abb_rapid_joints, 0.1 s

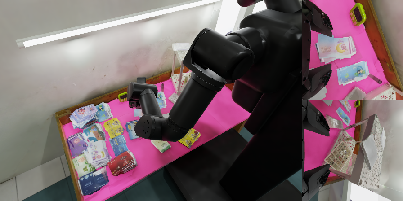R joints 58 -10 -3 -145 -7 26 3, 263 -217 206, 80 14 -58, 16 -99 -2, 82. L joints -4 30 -16 -97 8 55 -25, 421 248 40, 40 -28 -88, -52 -85 3, 82. Camera -261 588 919, 59 -34 -73, -50 -86 0
T_ROB_R: MoveAbsJ [58.4,-9.6,-2.9,-144.8,-6.9,26.0,3.1], vmax, fine, tool0;
T_ROB_R: g_MoveTo 82.4;
T_ROB_L: MoveAbsJ [-3.7,29.7,-16.3,-96.6,8.1,55.0,-25.4], vmax, fine, tool0;
T_ROB_L: g_MoveTo 82.3;

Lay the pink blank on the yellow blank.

T_ROB_L: MoveAbsJ [-5.0,29.3,-16.9,-94.1,7.7,53.6,-25.6], vmax, fine, tool0;
T_ROB_L: g_MoveTo 82.4;
